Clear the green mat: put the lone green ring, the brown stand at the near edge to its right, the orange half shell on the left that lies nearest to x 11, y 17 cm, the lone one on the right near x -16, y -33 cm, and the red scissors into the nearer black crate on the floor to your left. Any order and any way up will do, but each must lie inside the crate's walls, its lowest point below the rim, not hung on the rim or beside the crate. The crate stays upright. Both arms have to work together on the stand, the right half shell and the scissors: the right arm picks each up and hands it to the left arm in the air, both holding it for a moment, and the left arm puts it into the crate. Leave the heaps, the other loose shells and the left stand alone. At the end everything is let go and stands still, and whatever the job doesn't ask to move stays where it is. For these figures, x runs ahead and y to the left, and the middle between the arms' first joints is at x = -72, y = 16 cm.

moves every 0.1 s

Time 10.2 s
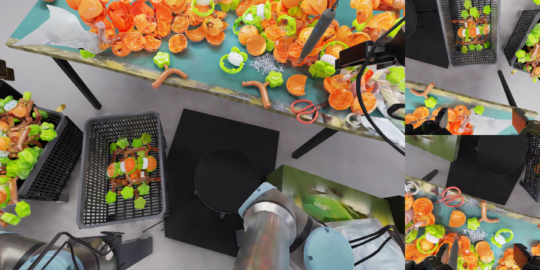C566 R589590334496589545400499494088 L405587320497588547400500493087

L506506509500500500460
L513512517500501500460
L525523533500502500460
L534532546
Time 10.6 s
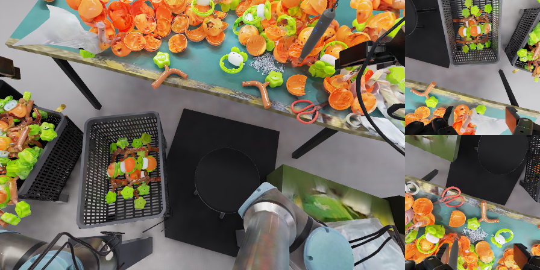C566 R589590334496589545400499494088 L407589324497588548400500493065

L544541559500503500463
L551548568500504500479
L555553574500504501489
L558555577500504501489
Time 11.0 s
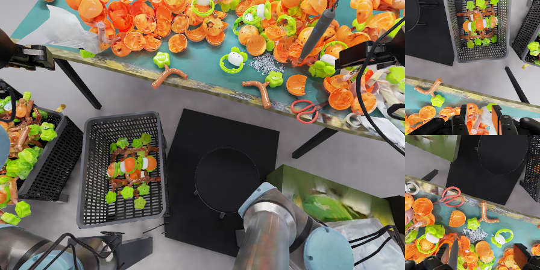C566 R589590334496589545400499494088 L419600340498588548400500496036

L559557578500504501500
L560557579500504500500
L560558579500505500500
L560557580500505500500
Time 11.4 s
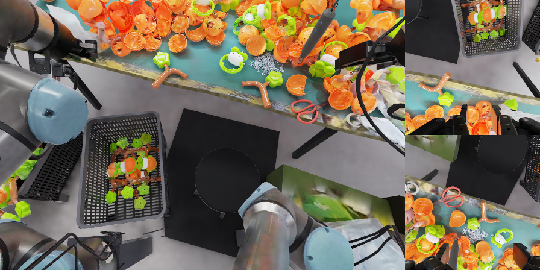C566 R589590334496589545400499494088 L432613359499588547400500499036

L560556581500505500500
L561557581500504500500
L561557581500504500500
L561557581500504501500
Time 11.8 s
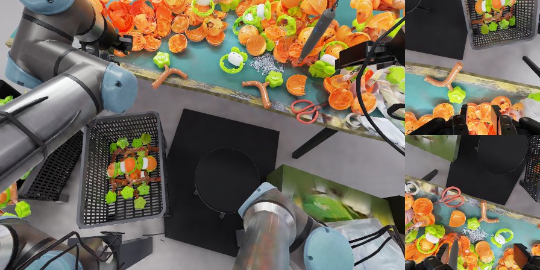C566 R589590334496589545400499494088 L446627378501588547400500503036

L561557580500504501500
L561557581500505501500
L561557581500505500500
L561557581500505500500
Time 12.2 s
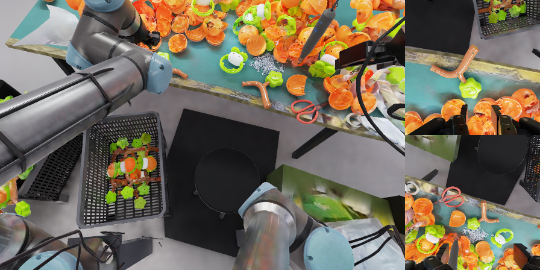C566 R589590334496589545400499494088 L461640398502588547400499507036

L561558580500505500500
L561558580500504500500
L560558580500504500500
L560557579500504500500
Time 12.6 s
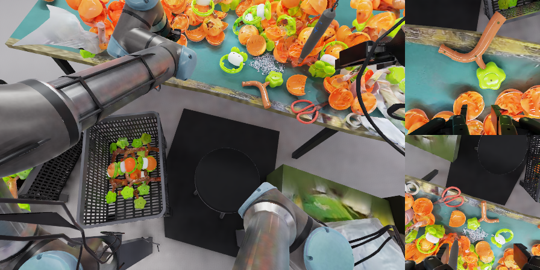C566 R589590334496589545400499494088 L475653417504588547401499510036

L555552572500504500500
L550548566500504500500
L540539552500503501500
L531531541
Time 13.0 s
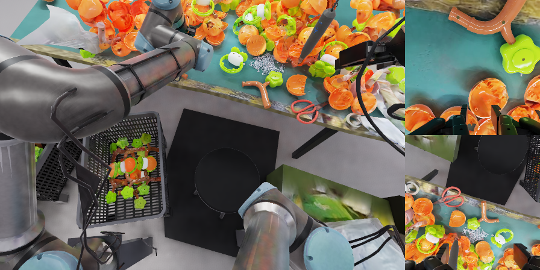C566 R589590334496589545400499494088 L486665433505588547401499513036

L521521526
L513513516
L507508508
L503504504
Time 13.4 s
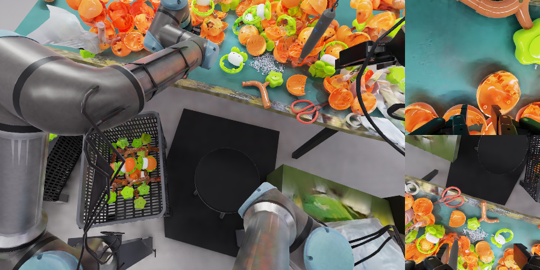C566 R589590334496589545400499494088 L490668438505588547401498514036

L502503502
L501502501
hold
hold
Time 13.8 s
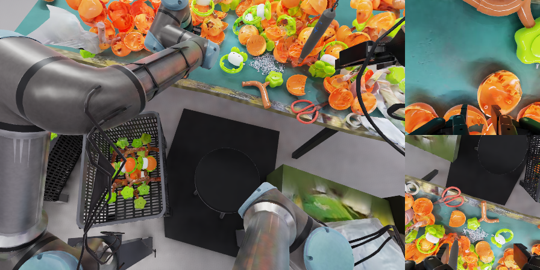C566 R589590334496589545400499494088 L490669439505588547401498514036

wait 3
L499500498502505501500
L499501497505510503500
L498506494509515504500
L498509492512520506500
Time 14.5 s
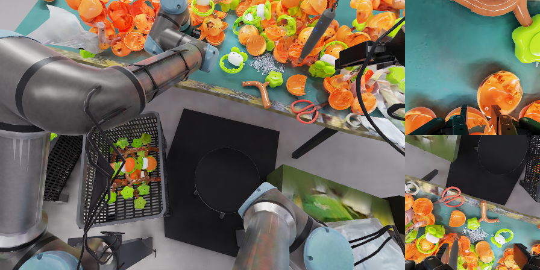C566 R589590334496589545400499494088 L490670438506587549402495521036

L498517493511517505500
L498524494508512504500
L498526499505507502500
L499528504503504501500
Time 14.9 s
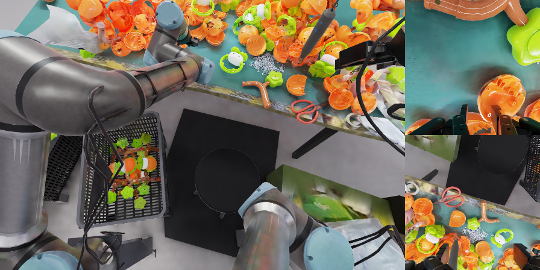C566 R589590334496589545400499494088 L490674437509583555405490531036

L500526507
L500523509
L500516509500500500464
L500511507500500500464
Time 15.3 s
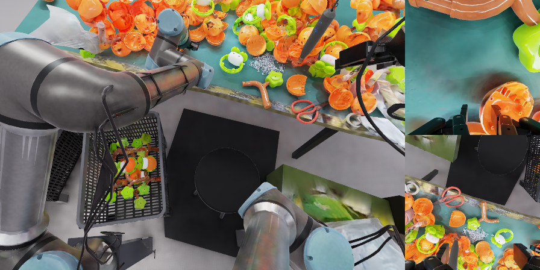C566 R589590334496589545400499494088 L490681439510583555406489533036

L500506505500500500464
L500503503
L499502501500500500478
L499502500500500500487
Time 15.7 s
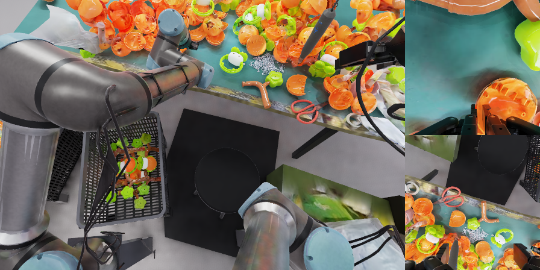C566 R589590334496589545400499494088 L490681440510583556406489533011

L499502500500500500489
L499502500500500500489
L499502500500500500489
L499502499
L499502499
L499502499
L499502499
L498502499
L498502499
L498502499
L499502499
L499492496
L499481492
L499467488
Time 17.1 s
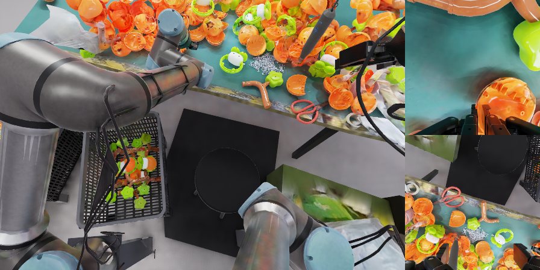C566 R589590334496589545400499494088 L490680439510583556406489533010

L500454486
L497439482499499500490
L494430479
L473441465497497500490
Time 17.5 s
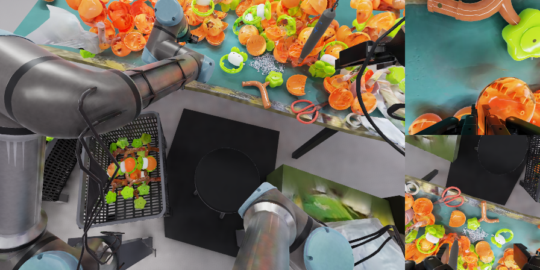C566 R589590334496589545400499494088 L490669436510583555406489532010

L453456453495495501490
L435473442493493501490
L422486435492491501490
L417494431491491502490
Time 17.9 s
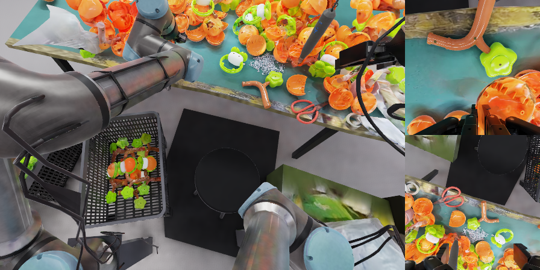C566 R589590334496589545400499494088 L479659425507585552405490529009

L414498429490490502490
L413500428490490502490
L412501427490490502490
L412507427490490502490
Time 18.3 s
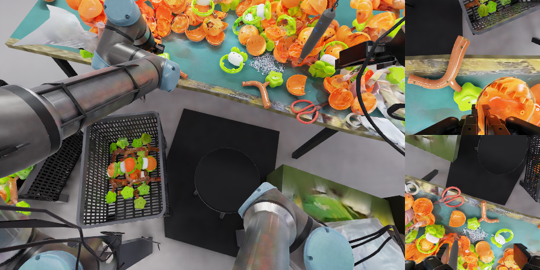C566 R589590334496589545400499494088 L456659405501590544403490521009

L413512427490490502490
L415523429489489502490
L417533431489489502490
R499507503501500500460 L422546435488488502490
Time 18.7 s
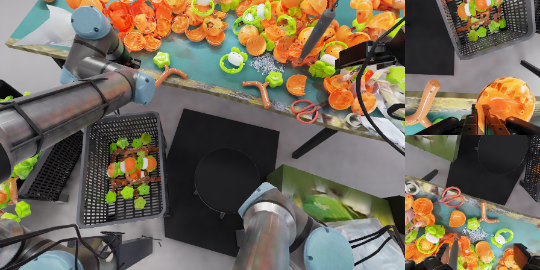C566 R589590334496589545400499494088 L436664389495593536401490514009

R497514507501500500460 L427557438488488503490
R495526512502500500460 L433568443488488503490
R493535517503499500490 L438576448488488503490
R491547522503499500475 L442583451488488503490
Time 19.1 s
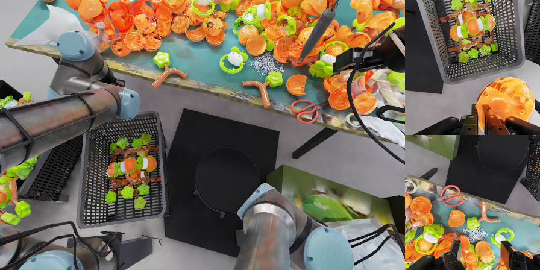C566 R588595337496588547400499493052 L420680375490596525401488505009

R490556526504499500491 L445587453488488503490
R488564529505499500500 L446589455488488502490
R487569532505499500500 L447590455488488502490
R486572533505499500500 L449592457488488502490
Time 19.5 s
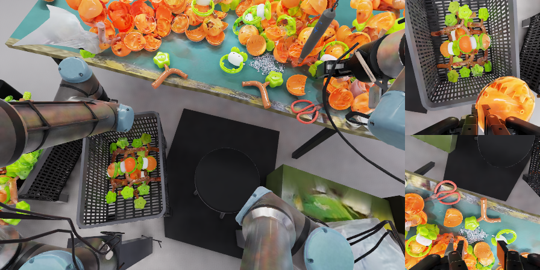C566 R586609344496587550400499493048 L407701364486598514401486497009

R485573534505499500500 L451593458488489502490
R485574534506499500500 L455596461489490502490
R485575534506499500500 L458598464490490502490
R485575533506499500500 L462601468491491502490
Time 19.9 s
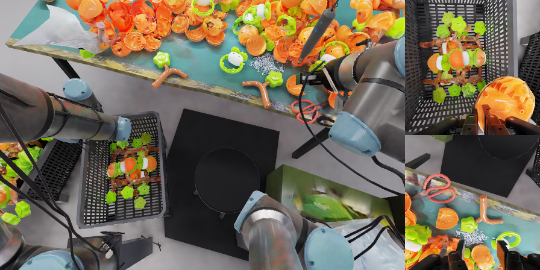C566 R582627352495584554400500492048 L396724355484599504402484490009

R485575533506499501500 L466603472493492502490
R485575533506498501500 L471606477494494502490
R485575533505498501500 L476608481495495502490
R484574533505498500500 L481609486496496501490
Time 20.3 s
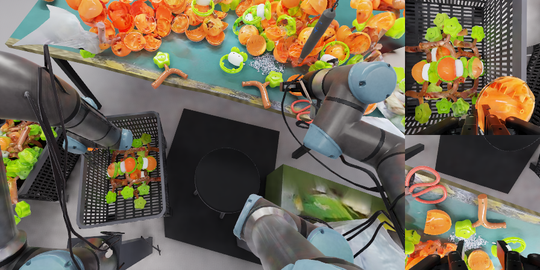C566 R579645360494581558400500490048 L389749349482598497403482485009

R484574533505499500500 L486610489497497501490
R485570531505499500500 L490610493
R486566529505499500500 L493610496
R488558525505499500500 L495600498
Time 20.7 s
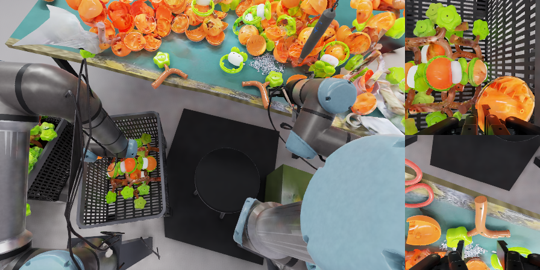C566 R576661368494579561401500489048 L387775347482598495403481484009

R489550521504499500500 L497591499
R492540516503499500500 L498572499
R493531512 L498557499
R495521508 L498537499
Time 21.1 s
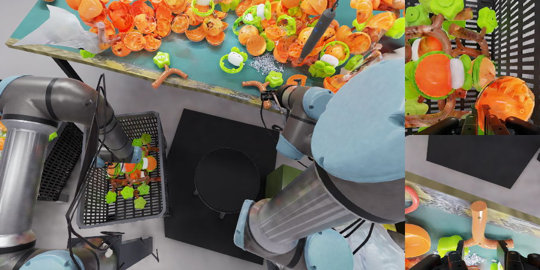C566 R574672373493577563401500489048 L386794347482598494403481484009

R497513505 L499523500
R499507503 L499512500
R499503502 L499506500
L499502500
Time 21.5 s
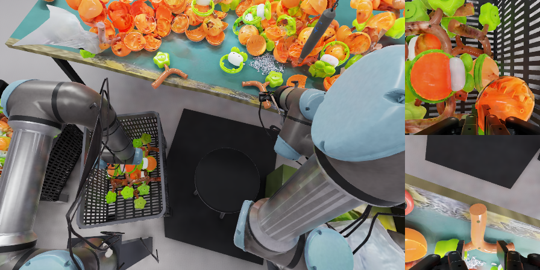C566 R573674373493577564401500489048 L386798347482598494403481484009

hold
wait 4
R501507502 L499508503
R501514504500501500500 L498517505
R501519505 L498524507
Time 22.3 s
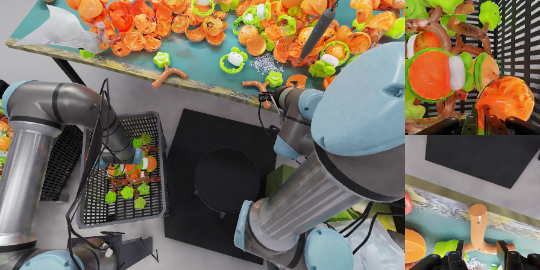C566 R573675374493577563401500489048 L386799347482598495403481483009

R501523505 L497529507
R500524504 L498529506
R500524503 L498527505
R500522502 L499524503
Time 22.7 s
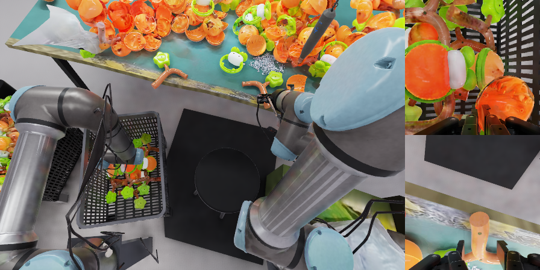C566 R573680375493577564401500489048 L385806349482598495403481483009

R500520501 L499521501
R500515500500501500460 L500516500500500500516
R500510500500501500460 L500511500500500500516
R500506500500501500460 L500507500500500500517
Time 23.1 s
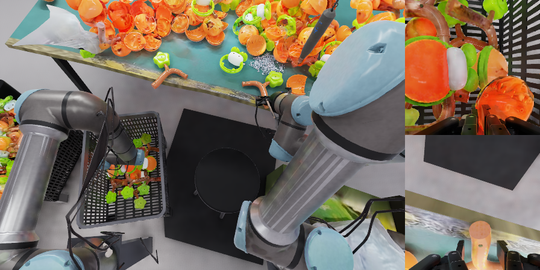C566 R573685375494577564401500490041 L385810349482598495403481483013

R500504500 L500504500500500500517
R500502500500500500466 L500502500500500500508
R500501500500500500476
R500501500500500500476
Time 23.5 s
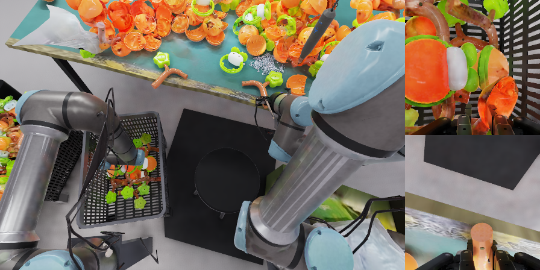C566 R573685375494577564400500490024 L385811349482598495403481483025

R500501499500500500476
hold
hold
hold
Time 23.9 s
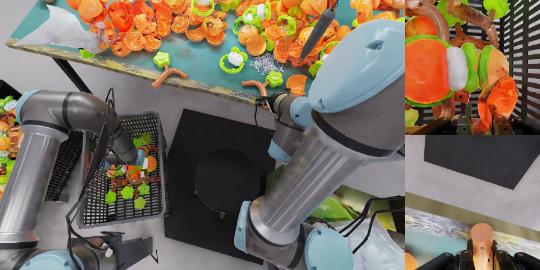C566 R573685376494577564400501490024 L385811349482598495403481483025

R498492497 L502488501
R497484495 L505476501
R495473493 L507457501
R493463492 L509441502500501499500
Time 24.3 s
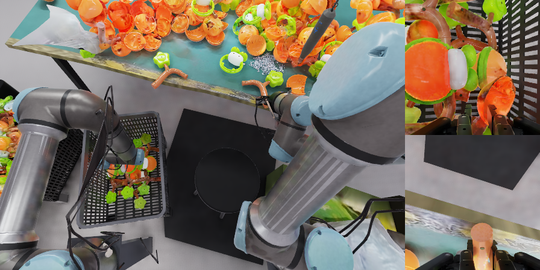C566 R573684375494577564400500490024 L385808349482598495403481483025

R492454491 L510423499500502498500
R492448491 L510410497500503498500
R482445487499495500490 L510399495500504497500
R473443484498491499490 L509392493500505497500
